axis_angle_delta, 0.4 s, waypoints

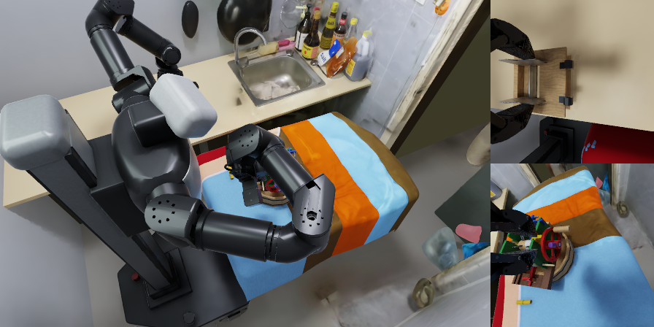R 329 -68 252, 48 12 -87, -85 32 -43, 21. L 75 483 103, -27 0 -96, -2 -100 0, 72. Camera 32 -555 1146, 23 53 -82, 92 -40 0

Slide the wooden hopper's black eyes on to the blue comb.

right position: -1.2 3.2 3.6; rotation: 0.77 -0.20 0.61 24.8; gripper: 2.1
left position: 4.0 -5.2 5.2; rotation: -0.82 0.25 0.52 19.7; gripper: 3.1
